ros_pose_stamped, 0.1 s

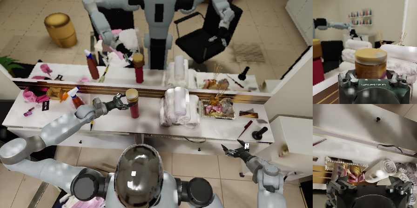R 304 -465 161, 76 30 -57, -36 93 2, 102. L 537 125 217, 57 -80 -20, -81 -58 0, 75. Camera -103 -40 1176, 53 1 -85, 6 -100 2
right_pose: {position: {x: 0.3040, y: -0.4651, z: 0.1613}, orientation: {x: -0.157, y: 0.873, z: 0.092, w: 0.452}}
right_gripper: {position: 0.1018}
left_pose: {position: {x: 0.5365, y: 0.1247, z: 0.2166}, orientation: {x: 0.688, y: -0.354, z: 0.563, w: 0.291}}
left_gripper: {position: 0.0750}

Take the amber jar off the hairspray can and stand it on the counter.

right_pose: {position: {x: 0.3019, y: -0.4570, z: 0.1739}, orientation: {x: -0.177, y: 0.857, z: 0.087, w: 0.476}}
left_pose: {position: {x: 0.5294, y: 0.1206, z: 0.2319}, orientation: {x: 0.681, y: -0.351, z: 0.575, w: 0.288}}
left_gripper: {position: 0.0342}
